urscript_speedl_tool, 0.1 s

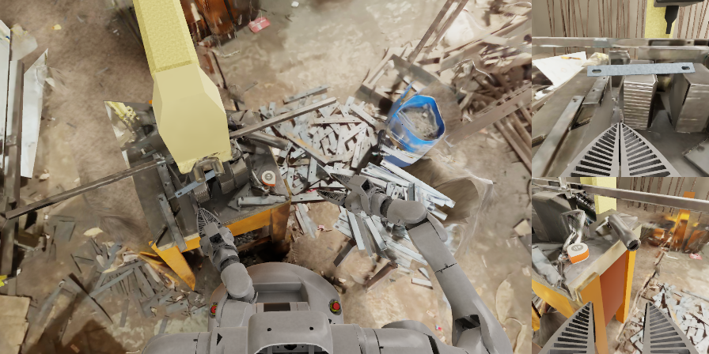R 203 1198 485, -60 59 54, 65 -3 76, 69. L -218 1200 387, -45 42 79, 87 0 49, 0. Camera 1241, 0 92 39, 100 0 0

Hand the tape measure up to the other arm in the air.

speedl(in_tool([0.085, -0.078, 0.089, 0.38, -0.08, -0.19]), a=5) # right
rq_move(106) # right
speedl(in_tool([0.000, 0.000, 0.000, 0.00, 0.00, 0.00]), a=5) # left
rq_move(255) # left
